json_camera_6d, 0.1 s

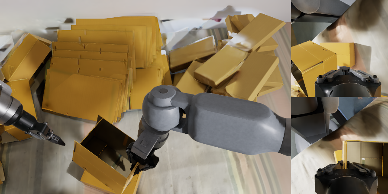R -36 230 818, -27 69 67, -85 -50 17, 3. L -254 145 840, 55 55 63, -77 3 64, 0. Camera 995, 0 -47 -88
{"right": {"position": [-0.036, 0.230, 0.818], "rotation": [-0.451, 0.524, -0.723, -0.850, -0.499, 0.169], "gripper": 0.003}, "left": {"position": [-0.254, 0.145, 0.840], "rotation": [-0.336, 0.835, -0.437, -0.768, 0.026, 0.640], "gripper": 0.000}}

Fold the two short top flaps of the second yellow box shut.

{"right": {"position": [-0.037, 0.237, 0.829], "rotation": [-0.401, 0.644, -0.651, -0.906, -0.384, 0.178], "gripper": 0.000}, "left": {"position": [-0.253, 0.147, 0.840], "rotation": [-0.333, 0.835, -0.438, -0.766, 0.031, 0.642], "gripper": 0.000}}
